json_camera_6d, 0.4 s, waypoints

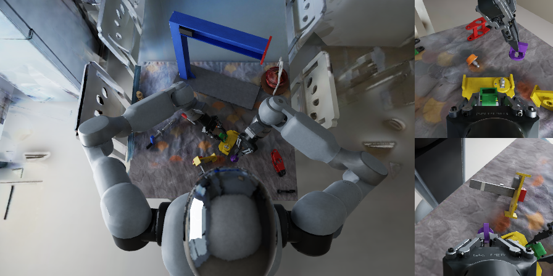R 122 77 1166, -38 58 72, -65 -72 24, 10. L 75 -2 1239, 62 55 56, -50 83 -26, 33. Camera 1217, -1 -31 -95
{"right": {"position": [0.122, 0.077, 1.166], "rotation": [-0.664, 0.375, -0.647, -0.646, -0.723, 0.244], "gripper": 0.010}, "left": {"position": [0.075, -0.002, 1.239], "rotation": [0.604, 0.125, -0.787, -0.504, 0.825, -0.255], "gripper": 0.033}}

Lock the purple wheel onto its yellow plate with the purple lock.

{"right": {"position": [0.103, 0.045, 1.179], "rotation": [-0.531, 0.504, -0.682, -0.797, -0.570, 0.200], "gripper": 0.000}, "left": {"position": [0.075, -0.002, 1.239], "rotation": [0.604, 0.125, -0.787, -0.504, 0.825, -0.255], "gripper": 0.000}}
